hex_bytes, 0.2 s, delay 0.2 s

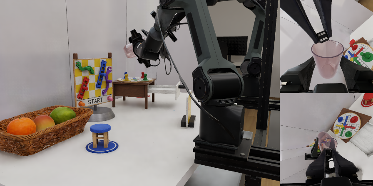R 51 -34 1127, -74 68 3, 64 68 35, 17. L -10 7 1131, -20 -5 98, 40 91 13, 66. Camera 282, 0 18 98, 100 0 0

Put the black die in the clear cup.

80080A8A0800800800DFB800800800800800800623
